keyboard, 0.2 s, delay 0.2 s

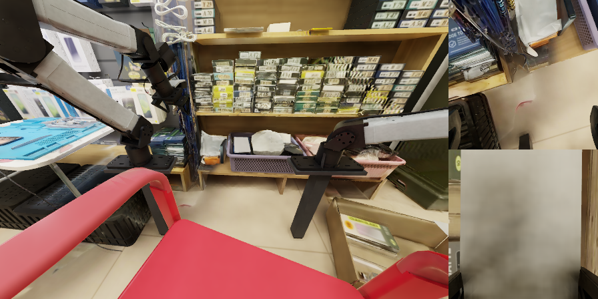R 699 459 158, 16 94 31, 92 -3 -38, 80. L -199 158 608, 17 87 46, 93 0 -36, 97. Camera 669, 0 50 87, 100 1 0

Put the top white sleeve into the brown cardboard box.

R> f1 x5
